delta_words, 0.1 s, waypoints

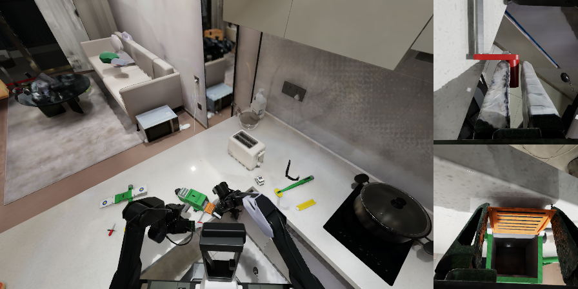R -14 945 427, -41 89 20, -44 -1 -90, 53. L -89 929 344, 76 59 27, 65 -69 -33, 12. Camera 966, 0 72 70, 100 0 0

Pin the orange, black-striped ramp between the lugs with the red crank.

R tipaway 0 close 13 L right 4 away 10 tipaway 1 close 4
